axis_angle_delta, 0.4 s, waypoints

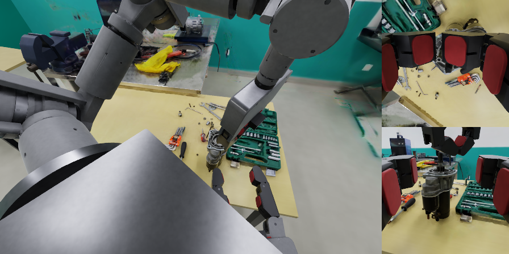R 380 114 207, 66 75 4, 75 -66 -1, 106. L 478 203 214, 13 18 -97, -99 8 -12, 2. Base. Head 46 48. Camera 118 44 690, 47 48 -75, 71 -70 0

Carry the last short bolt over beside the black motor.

right rotation: -0.16 -0.99 -0.03 0.2; gripper: 10.5
left position: -0.1 -0.2 0.0; rotation: -0.53 0.61 0.59 0.4; gripper: 0.0
base: 0.0 0.0 0.0
head: -0.1 0.0
